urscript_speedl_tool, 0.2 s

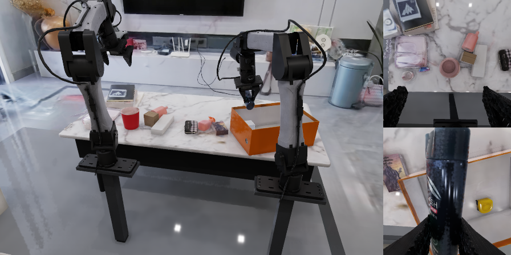R 228 437 1008, 15 98 11, 99 -15 -1, 31. L -291 297 1063, 8 90 43, 98 1 -20, 94. Camera 602, 0 49 87, 100 0 0

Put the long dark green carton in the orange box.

speedl(in_tool([-0.002, 0.035, 0.004, -0.03, -0.01, -0.07]), a=5) # right
rq_move(226) # right
speedl(in_tool([0.000, 0.000, 0.000, 0.00, 0.00, 0.00]), a=5) # left
rq_move(0) # left
